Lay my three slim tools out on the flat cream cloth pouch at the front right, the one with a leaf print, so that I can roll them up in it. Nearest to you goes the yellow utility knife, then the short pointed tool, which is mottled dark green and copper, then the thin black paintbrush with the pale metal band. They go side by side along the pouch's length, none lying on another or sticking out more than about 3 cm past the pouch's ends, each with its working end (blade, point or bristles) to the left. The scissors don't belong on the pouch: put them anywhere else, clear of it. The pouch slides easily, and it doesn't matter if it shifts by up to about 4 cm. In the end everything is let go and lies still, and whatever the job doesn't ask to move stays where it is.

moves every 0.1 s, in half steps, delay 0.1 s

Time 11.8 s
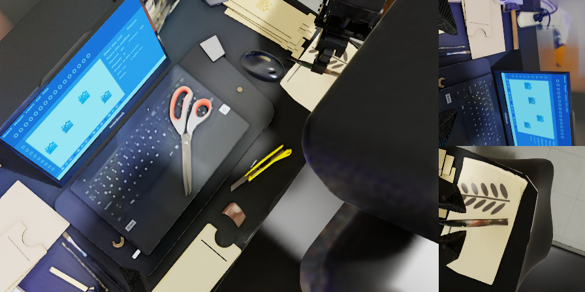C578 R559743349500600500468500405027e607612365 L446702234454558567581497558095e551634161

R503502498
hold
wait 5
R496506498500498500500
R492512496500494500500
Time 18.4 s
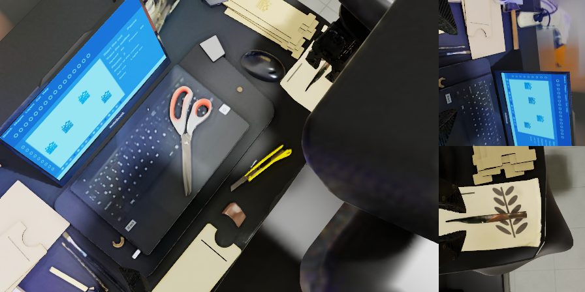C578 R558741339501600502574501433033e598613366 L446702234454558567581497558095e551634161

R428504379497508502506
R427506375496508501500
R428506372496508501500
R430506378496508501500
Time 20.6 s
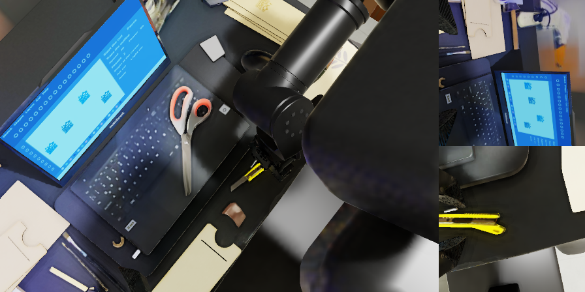C578 R528750291500600500564500424043e562643343 L446702234454558567581497558095e551634161

R500502500500502500460
R500500500500500500466
R500502500500500500475e493494505
R500502500500500500475e493494505
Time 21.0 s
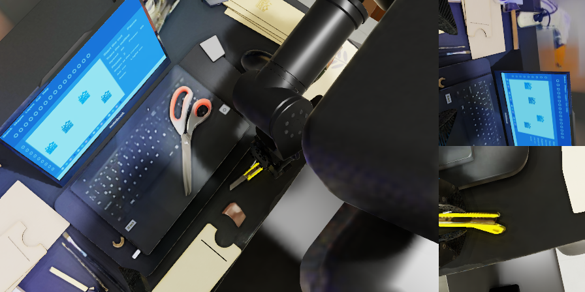C578 R528750291500600500564500423026e562643343 L446702234454558567581497558095e551634161

R501500502500500500475
hold
R503486505
R506472508
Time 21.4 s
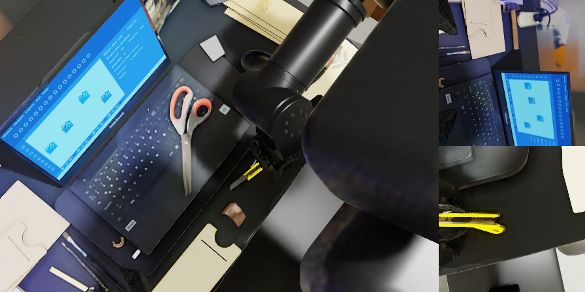C578 R528750291500600500564500423026e562642344 L446702234454558567581497558095e551634161

R518462529500496500490
R534460547500494500490
R556470578500492500490e543440570
R572482596500488500490e558426577
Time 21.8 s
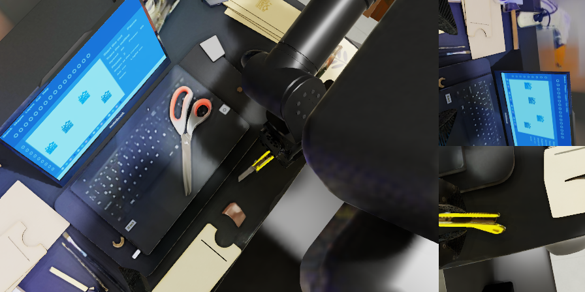C578 R534743297500600499566499425026e567637351 L446702234454558567581497558095e551634161

R582490614503488500490
R586492613503488500490
R589492614502488499490
R589492614502490499490
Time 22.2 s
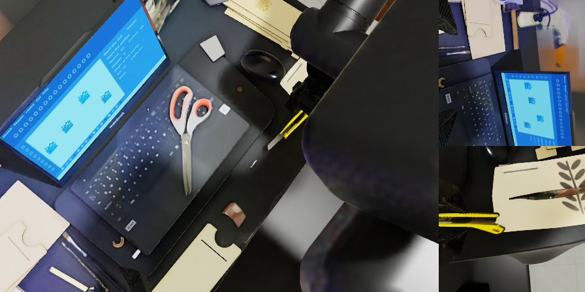C578 R549742317499600499574500432026e581622364 L446702234454558567581497558095e551634161

R585492611502492499490
R586494606502492499490
R570498590502492499490
R559502576503494498490
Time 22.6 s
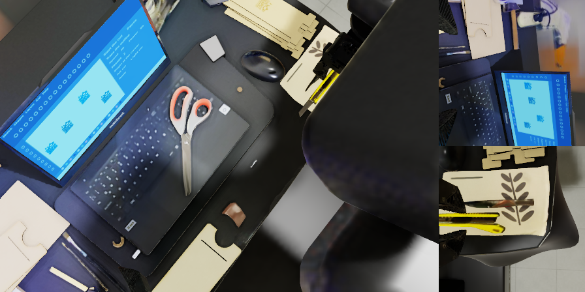C578 R565741337499600499579500439026e597607369 L446702234454558567581497558095e551634161

R534508552
R524514530
R509510513
R505504504
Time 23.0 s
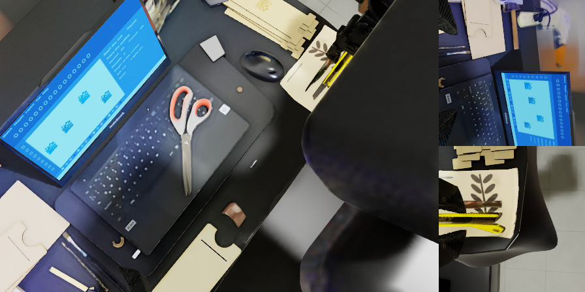C578 R572743347500600501580500441026e603603369 L446702234454558567581497558095e551634161

hold
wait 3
R500508497
R500514497
R503520498
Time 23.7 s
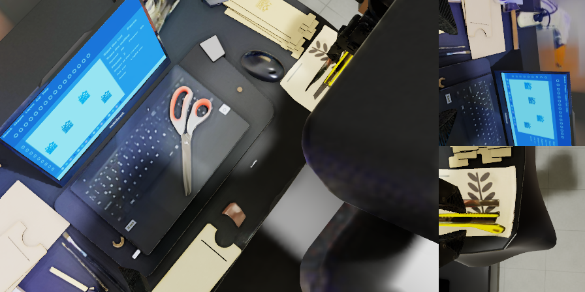C578 R572744347500600500580500440026e602604369 L446702234454558567581497558095e551634161

R503524498
R503520498498502501490
R500514497
R502506499500500500514
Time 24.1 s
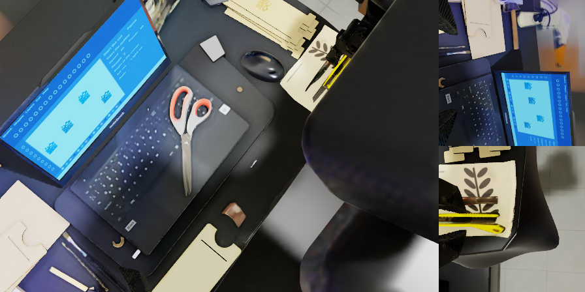C578 R573748347500600500580500440026e600606368 L446702234454558567581497558095e551634161

R500502500500500500507
R498500501500500500505
hold
hold
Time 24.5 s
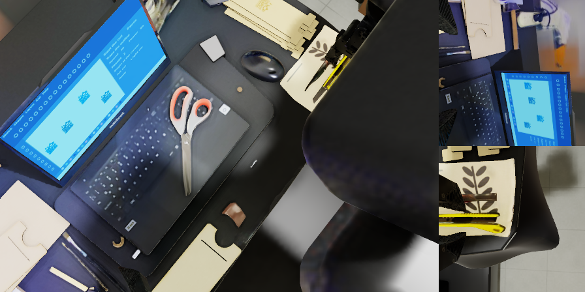C578 R573749347500600500580500440032e600607368 L446702234454558567581497558095e551634161

hold
hold
hold
hold
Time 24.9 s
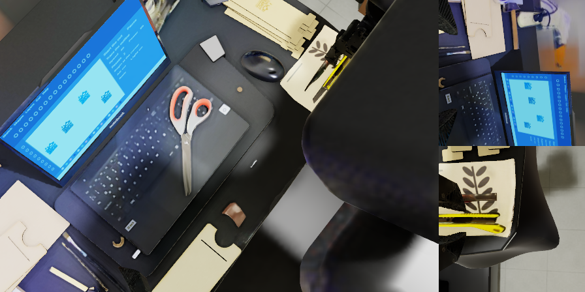C578 R573749347500600500580500440032e600607368 L446702234454558567581497558095e551634161

hold
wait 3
R500484500 L496514501495498496460
R500468500 L493526500491496491460
R497442510 L484542509486496488460e440514474
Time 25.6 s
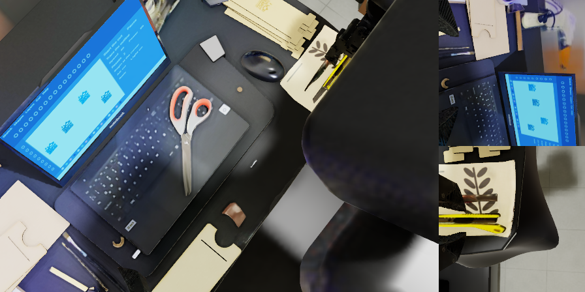C578 R573747346500600500580500440032e602605368 L446705234455561565580496559084e549635161

R494424519 L477558509481494484460e420524474
R484418536 L474582511474492477460
R480422544 L468596513469488473470
R482442540 L461596521469486473482
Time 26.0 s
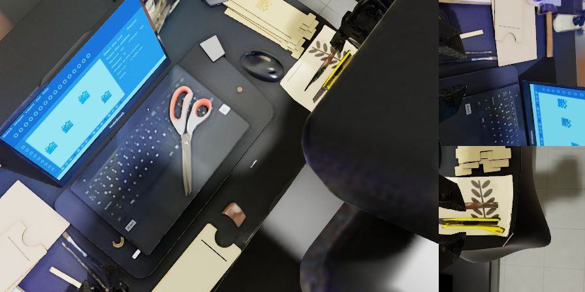C578 R572733350501600499581498441032e611597367 L442720233461578550575495566032e534642161

R484462529 L456594521470486475494
R490482514e501484502 L461578521474488481500e404556572
R495494503e486486508 L467562519479490488500
R495498503 L479544512487494492500
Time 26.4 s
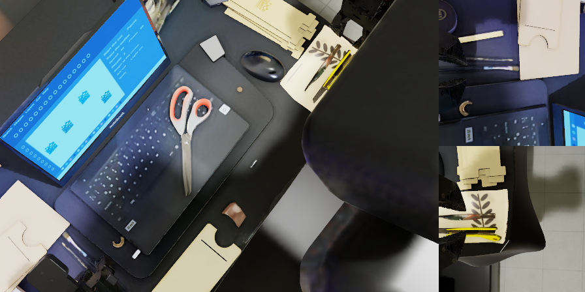C578 R571727355500600499580500439032e618593365 L436739235472592528568499574021e515655174

R497498502 L488530511494496495500
L495516503
L500506503
hold
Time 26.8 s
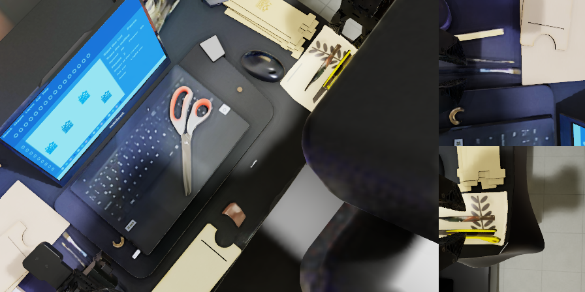C578 R570726355500600500580500440032e616592366 L434744236474594523566500575021e510658179

hold
L500506500
L500512500
L500510500
L500510500
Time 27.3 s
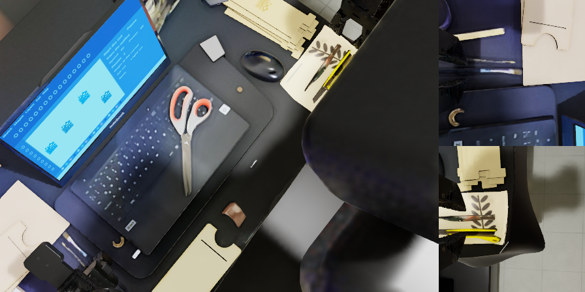C578 R570726355500600500580500440032e616592366 L434746236474594523566500575021e510658180

L498512501
L500512500e487496492
L500510500499502498500e486496490
L497510495
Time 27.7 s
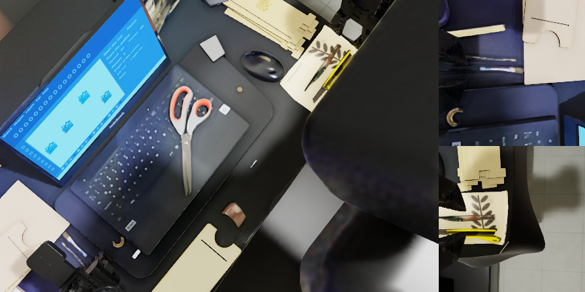C578 R570726355500600500580500440032e616592366 L434748236474594523566500575021e509658179

L499508498
L500506500
L499504498
L499504498
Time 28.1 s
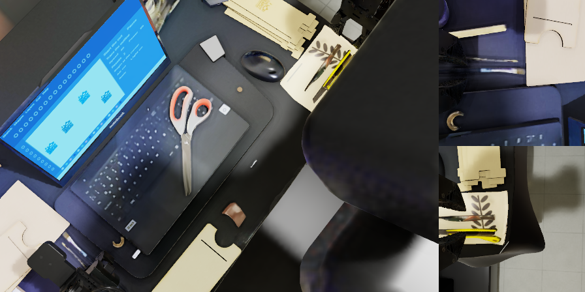C578 R570726355500600500580500440032e617592366 L434749236475594522566500575021e508658179

L497504500
hold
L498502501
L498502501e493494490
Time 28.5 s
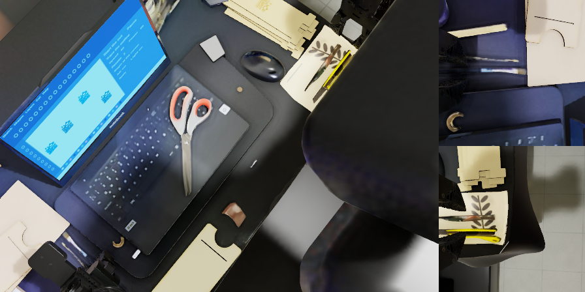C578 R570726355500600500580500440032e617592366 L434750236475594522566500575021e508658179

L499504498e492494489
L497504495
L500504497
L503506498
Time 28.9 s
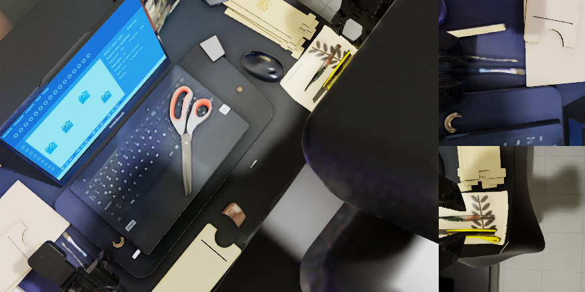C578 R570726355500600500580500440032e617592366 L433751236475594523566500575021e507657178

L500500500
hold
hold
hold
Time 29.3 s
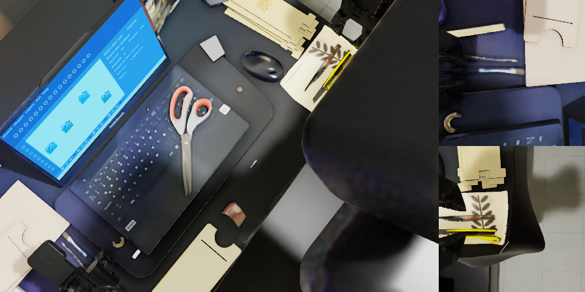C578 R570726355500600500580500440032e617592366 L433751236475594522566500575021e506657178

L500498500501500502493
L500498500501500502493
L502498499500500500481
L500498500500500500484
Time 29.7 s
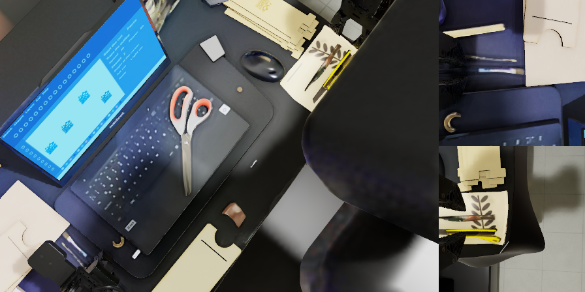C578 R570726355500600500580500440032e617592366 L433750236474594523566500575013e507657178

L500498500500500500491
L500498500500500500492
L500498500500500500492
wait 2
L501486502
L504472502
L517454513500510500492
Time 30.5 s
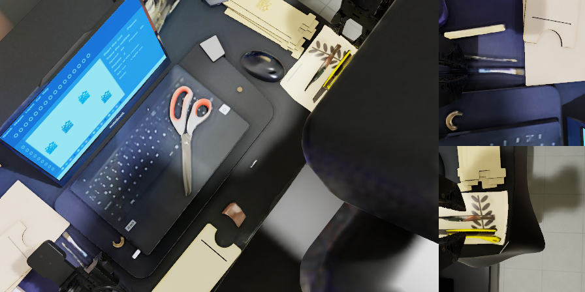C578 R570726355500600500580500440032e617592366 L434748236475594522566500575009e507657178

L535446522498518501492
L562448539497532502492
L589458552498542501492
L608472561498550501492
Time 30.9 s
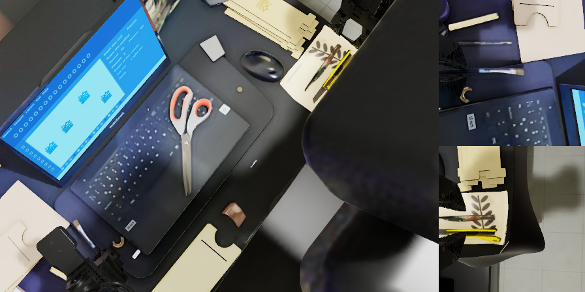C578 R570726355500600500580500440032e617592366 L442738242477594525578502563009e506655174

L617484564496552501492
L619490567497554502492
L615490570500556503492e446486497
L615492570500556503492e436492514
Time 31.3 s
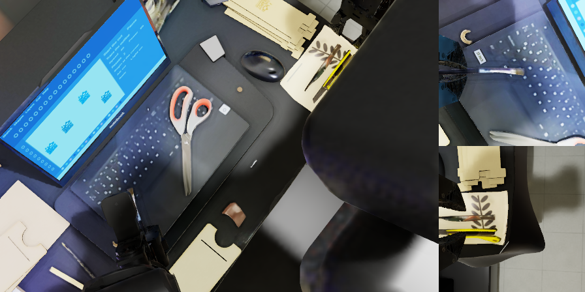C578 R570726355500600500580500440032e617592366 L465735254487595530595504531009e501652170

L613492572498556501492
L613496572498556501492
L608496572498556501492
L612500570497556500492
